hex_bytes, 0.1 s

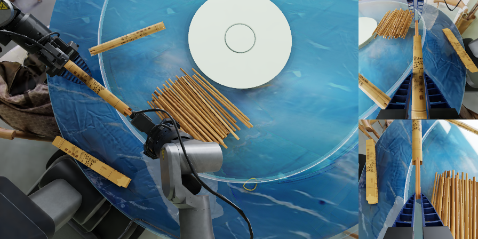R -83 831 79, -39 87 30, 62 0 79, 13. L -297 832 248, 60 64 -48, -62 0 -78, 28. Camera 914, 0 99 14, 100 0 0

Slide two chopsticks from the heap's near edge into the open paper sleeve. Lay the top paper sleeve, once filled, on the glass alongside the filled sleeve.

8A8800861800800800FFF800800800800800800CC1
